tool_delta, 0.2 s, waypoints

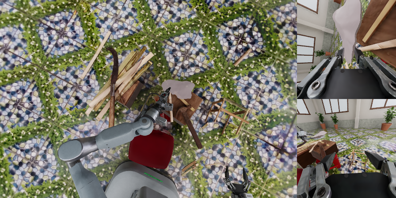R 496 775 -338, 12 29 95, 99 -1 -13, 92. L 144 857 111, 54 44 72, 6 83 -56, 30. Camera 1317, 1 100 6, 100 -1 0

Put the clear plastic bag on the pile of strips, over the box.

R512497513505496496464 L467502495503490493493
